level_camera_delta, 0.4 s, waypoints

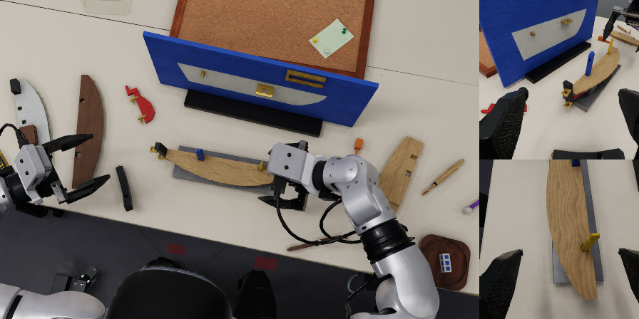R 51 856 205, -71 68 17, 23 0 97, 79. L -233 787 217, 87 20 46, 47 -2 -88, 70. Camera 940, 0 96 26, 100 0 0

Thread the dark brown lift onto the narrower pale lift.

R584455454519542534503 L476570533475448509499
